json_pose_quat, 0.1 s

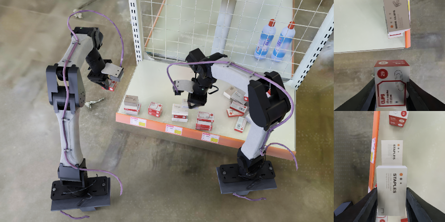R 273 -134 128, 5 25 -97, 97 -22 0, 36. L 395 196 139, -12 -23 -97, -92 39 2, 34. Camera -377 32 1050, 56 -6 -83, -10 -99 0
{"right": {"position": [0.273, -0.134, 0.128], "rotation": [0.083, -0.776, -0.617, -0.101], "gripper": 0.036}, "left": {"position": [0.395, 0.196, 0.139], "rotation": [0.114, 0.547, -0.827, 0.066], "gripper": 0.034}}

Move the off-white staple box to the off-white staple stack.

{"right": {"position": [0.283, -0.100, 0.117], "rotation": [0.081, -0.780, -0.613, -0.095], "gripper": 0.000}, "left": {"rotation": [0.114, 0.547, -0.827, 0.065], "gripper": 0.000}}
